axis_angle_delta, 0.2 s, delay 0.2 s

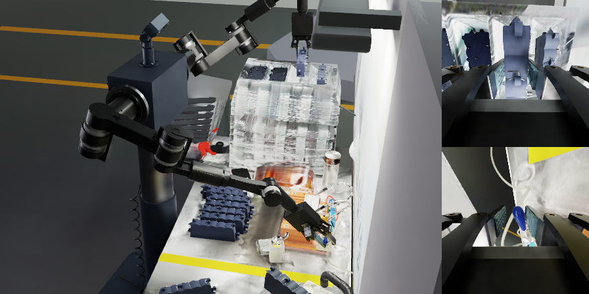R 799 -100 107, 61 26 -75, -78 5 -62, 34. L 500 633 540, 4 16 -99, 99 15 6, 34. Base. Head 8 45. Camera 992 -1754 1425, -30 82 -49, 94 35 0

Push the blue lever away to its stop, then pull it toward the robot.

right position: 0.1 0.1 0.2; rotation: 0.09 -0.99 -0.05 0.2; gripper: 3.4
left position: -1.0 1.3 -0.2; rotation: -0.74 0.55 0.39 1.1; gripper: 2.9
base: 0.0 0.0 0.1
head: -0.1 -0.1
